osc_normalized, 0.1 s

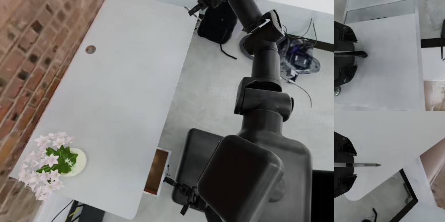R 330 -828 60, 50 -29 -82, -51 -86 0, 7. L 199 137 -371, 92 -16 -35, 34 -6 94, 9. Camera 237 10 778, 8 -28 -96, -96 -29 0

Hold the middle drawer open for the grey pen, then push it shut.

[0.000, 0.000, 0.000, 0.000, 0.000, 0.000, 1.00, -0.034, -0.001, 0.000, 0.000, 0.000, 0.000, 1.00]
